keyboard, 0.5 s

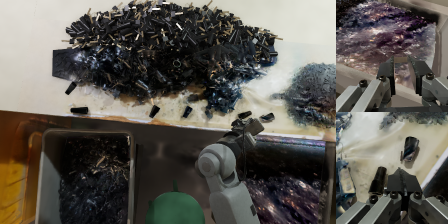R 310 888 93, 58 70 40, 56 1 -83, 3. L 267 1050 -355, 87 47 12, 25 -21 -95, 17. Camera 947, 1 99 14, 100 -1 0

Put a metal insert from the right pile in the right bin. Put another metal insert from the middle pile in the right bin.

R> d1 r1 x1 L> d43 f32 s30 e1 l2 x17
